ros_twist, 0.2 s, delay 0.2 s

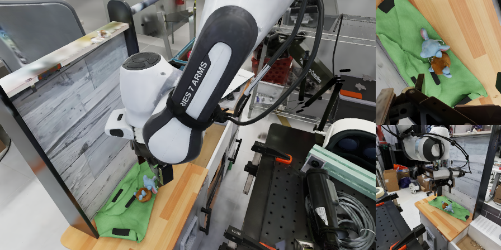R 598 64 138, 6 0 -100, -91 40 -6, 91. Camera 334 379 679, 33 -67 -67, -90 -44 0

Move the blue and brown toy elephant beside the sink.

twist: {linear: {x: 0.014, y: 0.010, z: -0.027}, angular: {x: 0.02, y: 0.02, z: 0.04}}
gripper: {position: 0.091}
